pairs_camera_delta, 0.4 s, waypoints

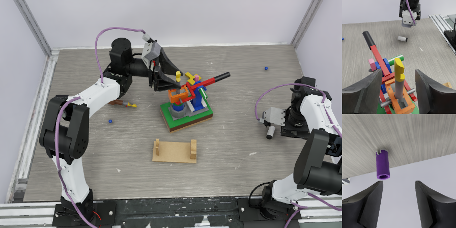R 473 59 962, 27 42 87, 20 -90 38, 47. L 25 -115 884, 99 11 -8, -14 85 -50, 47. Camera 959, -1 -51 -86

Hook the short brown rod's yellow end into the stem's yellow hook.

R: position x=+13 y=+28 z=-1 rotation rx=-7.4 ry=-0.9 rz=-0.8 grip=+1 | L: position x=+0 y=+0 z=-2 rotation rx=+0.3 ry=+0.1 rz=+0.1 grip=-1
